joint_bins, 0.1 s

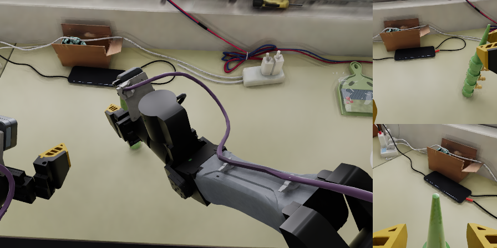R joints 46 102 57 28 4 1, 370 157 182, 71 64 -28, 67 -74 0, 42. L joints 49 39 35 -29 55 28, 237 277 237, 93 -17 -32, -18 -98 1, 93. Camera 1 7 699, 53 4 -84, 8 -100 0

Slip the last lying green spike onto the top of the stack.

129 114 121 119 129 128 118 128 128 128 128 128 128 255
